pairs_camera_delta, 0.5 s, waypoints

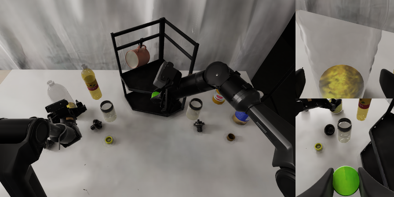R 29 -9 571, -67 21 71, 32 -78 54, 31. L -378 39 778, -44 -45 78, 88 -39 27, 99. Camera 717, -3 -62 -79

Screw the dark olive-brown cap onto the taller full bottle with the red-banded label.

R: position x=+0 y=+0 z=+0 rotation rx=+0.1 ry=+0.0 rz=+0.0 grip=-3 | L: position x=-11 y=-9 z=+20 rotation rx=-0.7 ry=+0.4 rz=-0.3 grip=+1
